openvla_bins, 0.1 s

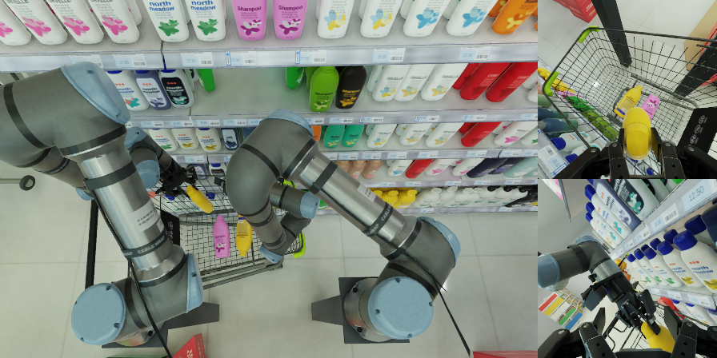R -153 -9 1099, -92 -30 25, 35 -34 87, 77. L -280 44 1226, 39 54 75, -77 63 -6, 37. Camera 948, -1 -37 -93

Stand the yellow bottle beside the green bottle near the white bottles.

128 131 131 134 133 124 225 129 125 125 125 126 122 1
